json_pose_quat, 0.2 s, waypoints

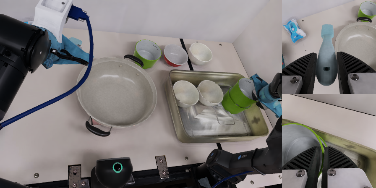R 223 -544 125, 27 -49 -83, -94 -34 -10, 6. L 273 174 300, 64 -26 -73, -37 -93 0, 30. Camera -107 193 734, 48 -35 -80, -18 -94 30
{"right": {"position": [0.223, -0.544, 0.125], "rotation": [0.123, 0.774, -0.563, 0.262], "gripper": 0.006}, "left": {"position": [0.273, 0.174, 0.300], "rotation": [0.072, 0.912, -0.176, 0.363], "gripper": 0.030}}

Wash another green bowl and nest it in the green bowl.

{"right": {"position": [0.226, -0.547, 0.138], "rotation": [0.125, 0.768, -0.562, 0.280], "gripper": 0.000}, "left": {"gripper": 0.000}}
